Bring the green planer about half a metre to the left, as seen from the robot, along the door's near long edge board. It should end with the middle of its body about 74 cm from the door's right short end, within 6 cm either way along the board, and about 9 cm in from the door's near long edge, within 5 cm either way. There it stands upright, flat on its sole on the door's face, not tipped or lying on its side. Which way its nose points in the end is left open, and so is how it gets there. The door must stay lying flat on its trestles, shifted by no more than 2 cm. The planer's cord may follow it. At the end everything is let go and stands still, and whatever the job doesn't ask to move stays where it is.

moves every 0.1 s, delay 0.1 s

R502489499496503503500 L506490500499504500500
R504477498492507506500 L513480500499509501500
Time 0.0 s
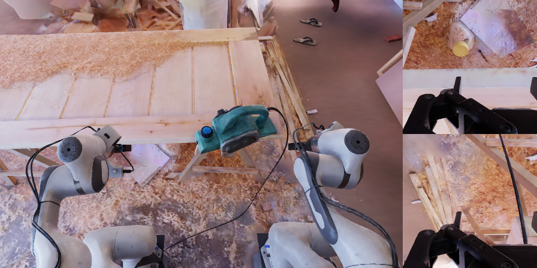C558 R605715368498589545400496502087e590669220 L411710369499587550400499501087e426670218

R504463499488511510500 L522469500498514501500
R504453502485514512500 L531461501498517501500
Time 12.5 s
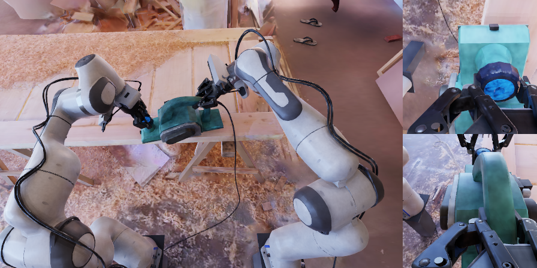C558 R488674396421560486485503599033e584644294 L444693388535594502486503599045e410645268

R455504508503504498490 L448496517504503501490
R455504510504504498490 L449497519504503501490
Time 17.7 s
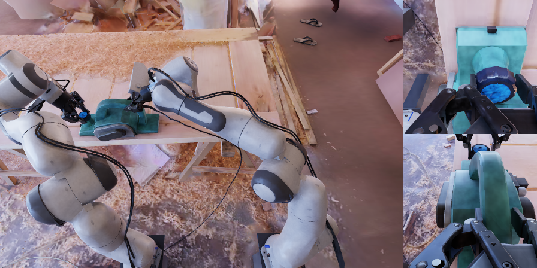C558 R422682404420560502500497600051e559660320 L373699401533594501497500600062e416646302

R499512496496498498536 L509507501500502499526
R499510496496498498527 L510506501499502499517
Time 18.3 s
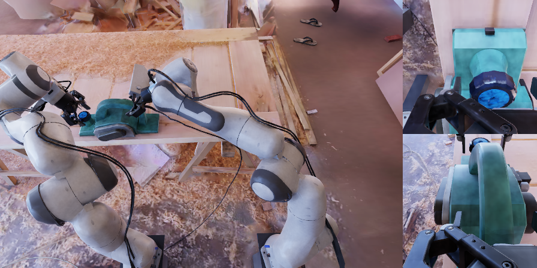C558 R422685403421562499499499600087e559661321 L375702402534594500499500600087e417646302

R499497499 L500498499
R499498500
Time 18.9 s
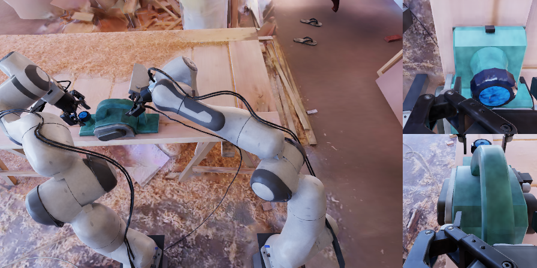C558 R422685403421562499499501600087e559661321 L375701402534594501499500600087e416646302

R524474500 L488471500
R538459500 L481453500
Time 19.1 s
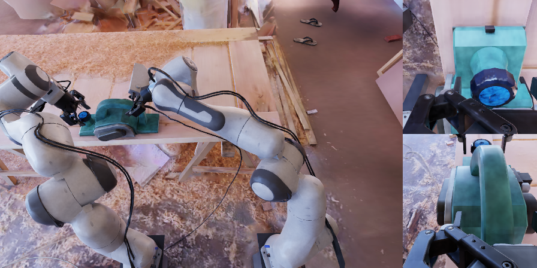C558 R423683404421562499499500600087e559661320 L375699402534594501499499600087e416646302

R548449498 L476442501
R539460496 L480457504
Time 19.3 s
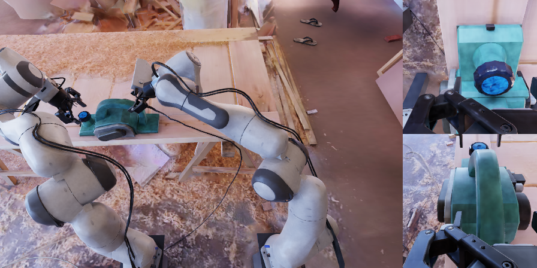C558 R429676405421562499499500600087e562659319 L372690400536593503498497600087e416647303

R526476494 L487477507497501502500
R512492493 L495495510496501502500
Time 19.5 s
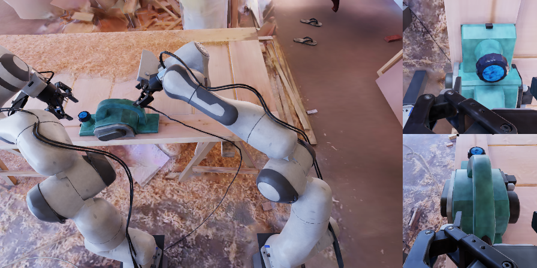C558 R434670405421562500499500600087e564657318 L369684399535594504498496600087e415648306

R504502493 L499502510496501501500
R503504494 L499502508496501500500
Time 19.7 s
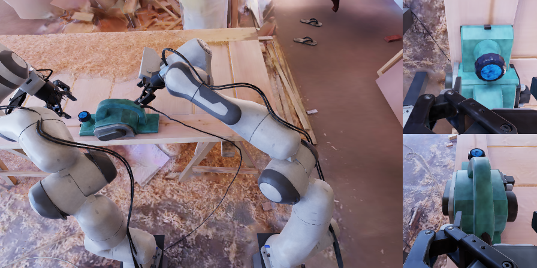C558 R435669405421562500499500600087e564657318 L369685400534594503498498600087e415649308

R503504495 L498500505497501500500
R503502495 L497500504
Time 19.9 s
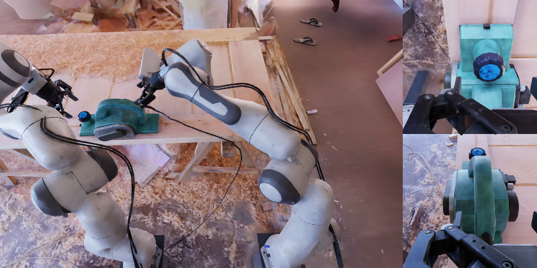C558 R435670404421562499499501600087e564657318 L370685401535594501499499600087e415649310

R503500496 L498499504
R504498498 L500499503
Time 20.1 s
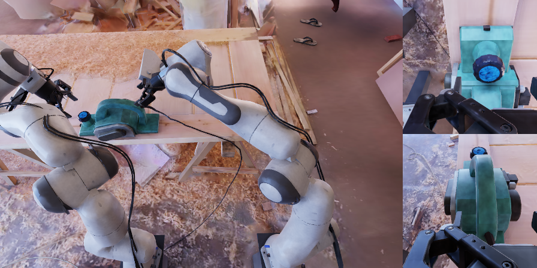C558 R435671404421562498499502600087e565657317 L369685401535594500499500600087e415650312

R503498499 L500499502
R502499500
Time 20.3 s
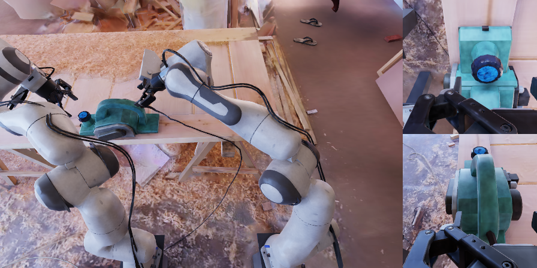C558 R435670403422562498499502600087e565656317 L369685402534594500499500600087e415651313

hold
hold
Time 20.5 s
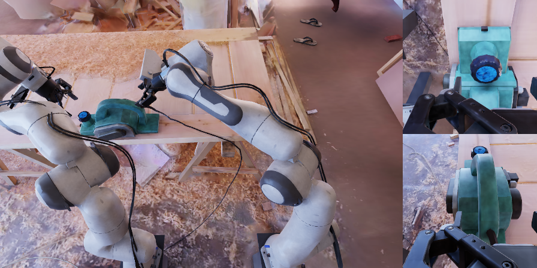C558 R436670403422562499499501600087e565656316 L369685402534594500499501600087e415651313

R498500502
R498500502
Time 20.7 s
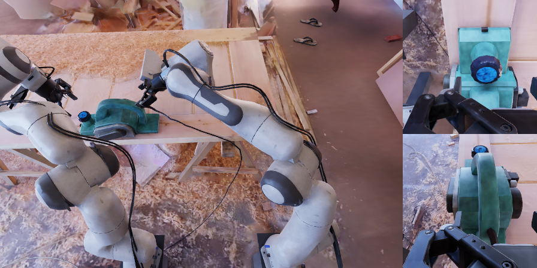C558 R436670403422562499499501600087e566655316 L368685402534594500499500600087e415651313

R498499502 L502500499
R498499501 L502500499
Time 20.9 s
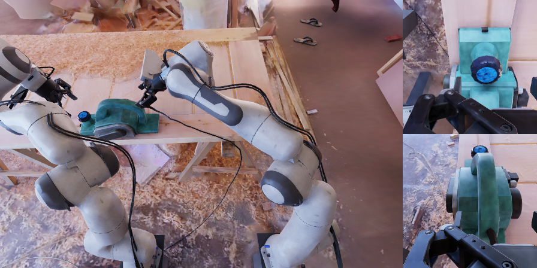C558 R436670403421562499499501600087e566655316 L368685402534594500499500600087e415651313

R498499501 L502500499
L502500499
